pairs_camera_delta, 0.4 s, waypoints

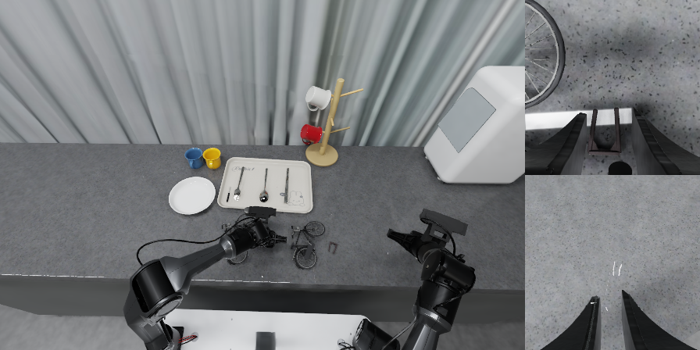R 418 172 650, 34 -5 94, 88 36 -30, 14. L -2 224 835, 4 34 94, 99 8 -7, 37. Camera 804, 0 -65 -76

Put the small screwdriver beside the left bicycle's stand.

R: position x=+0 y=+0 z=+0 rotation rx=+0.0 ry=+0.0 rz=-0.1 grip=+1 | L: position x=-12 y=-83 z=-53 rotation rx=+2.4 ry=+2.7 rz=-2.7 grip=-1
